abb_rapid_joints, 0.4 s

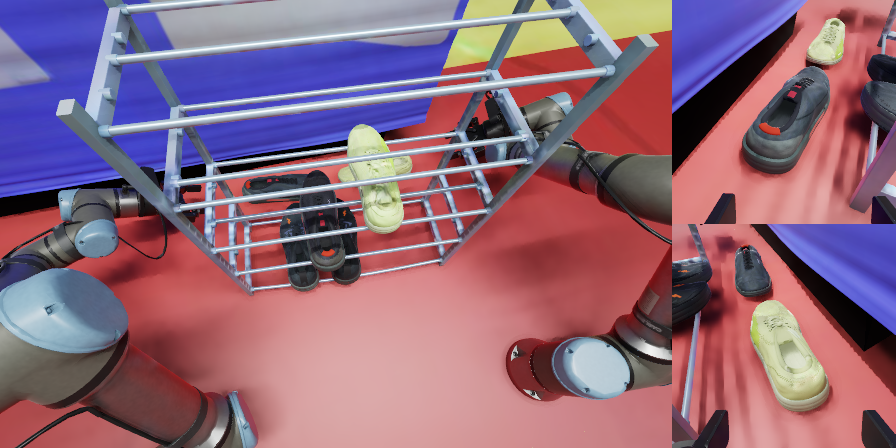R joints -95 -123 -99 -37 147 -68, 655 -415 134, 20 83 -52, 94 -30 -12, 87. L joints -68 -117 -102 -65 34 100, 647 332 121, 17 -84 -52, -95 -27 12, 87. Camera 110 68 928, 42 -10 -90, -23 -97 0
T_ROB_R: MoveAbsJ [-94.9,-123.1,-99.2,-36.6,147.0,-67.8], vmax, fine, tool0;
T_ROB_R: g_MoveTo 87.1;
T_ROB_L: MoveAbsJ [-67.7,-117.3,-102.3,-65.1,34.3,99.8], vmax, fine, tool0;
T_ROB_L: g_MoveTo 87.0;

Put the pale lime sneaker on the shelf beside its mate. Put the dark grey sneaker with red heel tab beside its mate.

T_ROB_R: MoveAbsJ [-92.0,-137.1,-90.2,-35.7,154.5,-81.9], vmax, fine, tool0;
T_ROB_L: MoveAbsJ [-73.9,-132.0,-91.2,-65.6,28.8,111.1], vmax, fine, tool0;
